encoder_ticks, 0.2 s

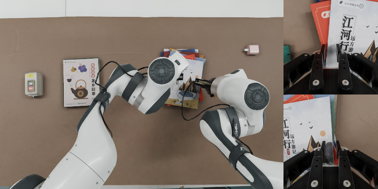R joints 16 9 -3 -129 3 155 27, 590 -260 64, 28 9 -95, -25 -95 -17, 26. L joints -43 43 -1 -73 -2 130 -34, 619 -106 62, 15 -18 -97, -9 -98 17, 26. Camera 455 11 861, 11 0 -99, -1 -100 0
2228,2147,2012,575,2085,3817,2358,26,1562,2536,2035,1219,2024,3527,1658,26

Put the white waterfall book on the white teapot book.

2227,2158,2013,574,2088,3832,2355,26,1559,2543,2037,1223,2028,3531,1656,26
